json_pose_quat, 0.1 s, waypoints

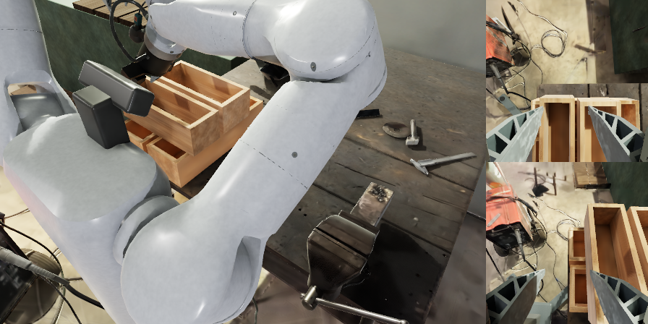R 257 259 317, -3 61 -79, 100 5 0, 49. L 383 504 404, -1 24 -97, 100 4 0, 50. Camera -103 -355 706, 55 48 -68, 66 -76 0
{"right": {"position": [0.257, 0.259, 0.317], "rotation": [0.232, -0.654, -0.684, -0.222], "gripper": 0.049}, "left": {"position": [0.383, 0.504, 0.404], "rotation": [0.085, -0.687, -0.716, -0.084], "gripper": 0.050}}

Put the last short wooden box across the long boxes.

{"right": {"position": [0.259, 0.256, 0.315], "rotation": [0.232, -0.657, -0.684, -0.218], "gripper": 0.050}}
